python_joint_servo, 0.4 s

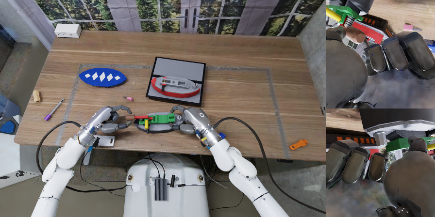R joints -74 -35 -20 -107 -34 14 -7, 437 -41 71, 20 69 -69, -98 13 -16, 48, tips -72 -135 228, -71 -195 229, -31 -144 132, -12 -150 119, 3 -158 114. L joints 77 26 -4 -92 16 -39 -14, 428 146 107, 8 -85 -52, 100 9 1, 34, tips -69 142 222, -67 187 222, -29 146 128, -12 151 120, 5 160 111. Camera 121 -9 855, 42 1 -91, 0 -100 -2
right.servo_j([-1.286, -0.604, -0.345, -1.867, -0.594, 0.250, -0.128])
right.gripper.move(0.048)
right.move_thumb(-0.072, -0.135, 0.228)
right.move_index(-0.071, -0.195, 0.229)
right.move_middle(-0.031, -0.144, 0.132)
right.move_ring(-0.012, -0.150, 0.119)
right.move_little(0.003, -0.158, 0.114)
left.servo_j([1.338, 0.457, -0.078, -1.607, 0.278, -0.682, -0.248])
left.gripper.move(0.034)
left.move_thumb(-0.069, 0.142, 0.222)
left.move_index(-0.067, 0.187, 0.222)
left.move_middle(-0.029, 0.146, 0.128)
left.move_ring(-0.012, 0.151, 0.120)
left.move_little(0.005, 0.160, 0.111)

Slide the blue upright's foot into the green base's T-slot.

right.servo_j([-1.325, -0.744, -0.218, -1.991, -0.501, 0.303, -0.021])
right.gripper.move(0.050)
right.move_ring(-0.012, -0.150, 0.120)
left.servo_j([1.221, 0.558, -0.079, -1.505, 0.123, -0.719, -0.387])
left.gripper.move(0.037)
left.move_thumb(-0.069, 0.143, 0.222)
left.move_ring(-0.012, 0.151, 0.121)
